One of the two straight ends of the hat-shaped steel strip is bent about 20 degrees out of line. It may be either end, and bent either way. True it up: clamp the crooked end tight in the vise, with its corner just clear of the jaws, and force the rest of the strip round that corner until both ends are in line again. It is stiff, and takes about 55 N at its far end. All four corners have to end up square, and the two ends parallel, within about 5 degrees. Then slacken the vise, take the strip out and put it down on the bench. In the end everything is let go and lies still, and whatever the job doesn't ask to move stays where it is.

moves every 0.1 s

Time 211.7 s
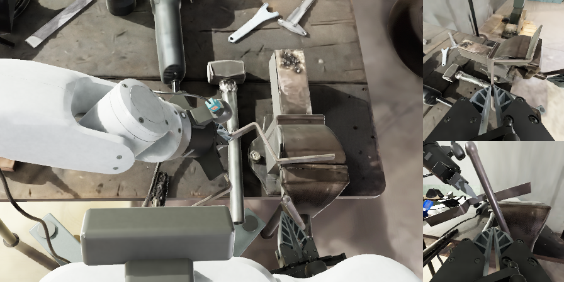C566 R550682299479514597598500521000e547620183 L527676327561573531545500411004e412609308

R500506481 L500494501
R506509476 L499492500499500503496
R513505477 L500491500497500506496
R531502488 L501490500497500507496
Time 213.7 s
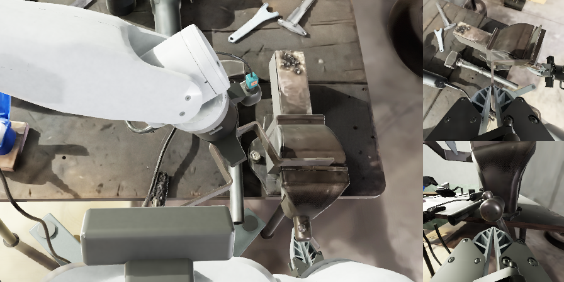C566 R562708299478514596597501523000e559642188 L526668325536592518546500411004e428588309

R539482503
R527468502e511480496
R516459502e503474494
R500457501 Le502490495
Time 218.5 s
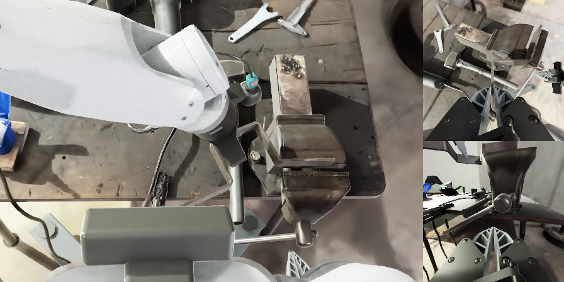C566 R560709290479515597598500522000e551638186 L526669325537591518545500411004e431580306

R498500516 L500505501
R495497518 L500506500
R492496515e489508503 L500508500
R490494512e487505502 L500511500
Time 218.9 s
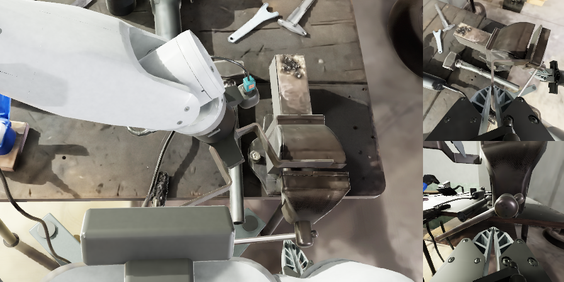C566 R558709296479515597598500521000e549642187 L526671325538591518544499410004e430582307

R492494506 L500515499
R492494502 L500516499
R495496500 L499511499
R498498500 L499504499
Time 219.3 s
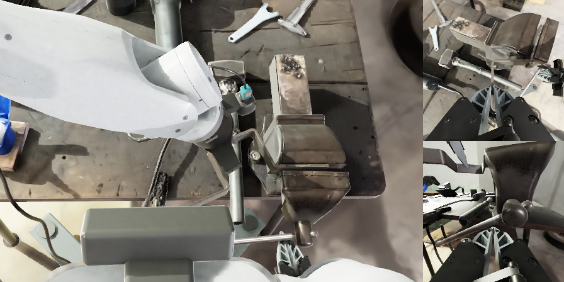C566 R556707297479514597598500521000e546641187 L526676325538591518544499410004e431584308

hold
hold
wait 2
R488482499 L501500502
R478464499 L501500503
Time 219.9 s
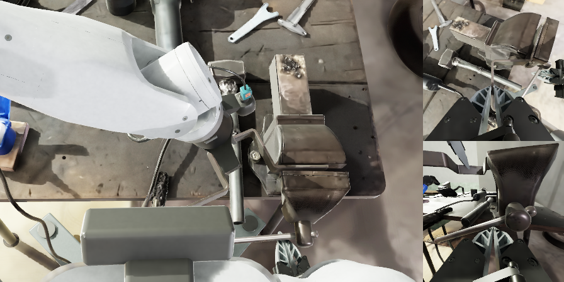C566 R553704296479516597598500521000e545638186 L526676325538591518544500410004e431584308

R487452501 L501501504
R503453503 L500501504
R521460504e522473494 L500501502
R531468505e532480496
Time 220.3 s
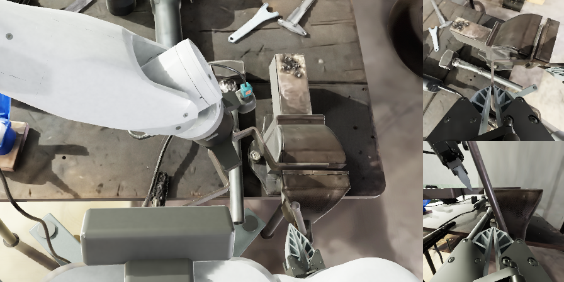C566 R555690296480515597598501520000e545626184 L526676326538591518544499410004e431585309

R536485504
R538501503
R536518503
R529529503
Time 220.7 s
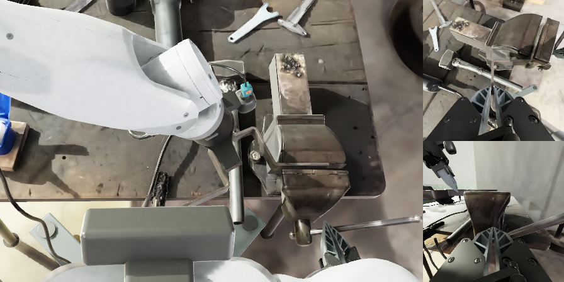C566 R571690298480514597598500521000e558629184 L526676326538591518544499410004e431585309

R514537502
R503541503
R486537503
R475532502
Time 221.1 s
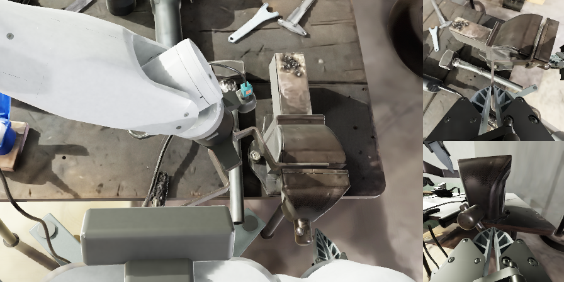C566 R570705298479515597598499522000e559640187 L526676326538591518544499410004e431585309

R465517501
R460507500
R460489500
R462476501e467482495
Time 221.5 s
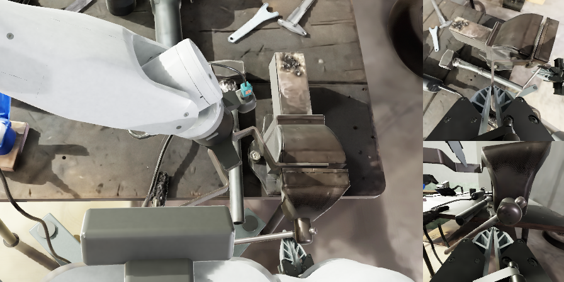C566 R556706297479515597598500521000e549640186 L526676326538591518544499410004e431585309

R475464501e477474494
R488456502
R505456502
R517456504
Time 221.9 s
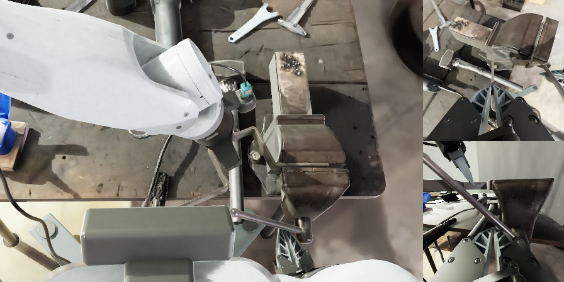C566 R553692297480516597598501520000e546629184 L526676326538591518544499410004e431585309

R529468505
R536480505
R540499503
R543512502
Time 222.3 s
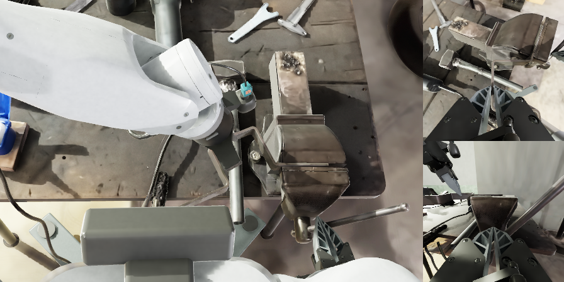C566 R568687299480514597598501520000e555627184 L526676326538591518544499410004e431585309

R535530503
R526542504
R507550503
R490552503
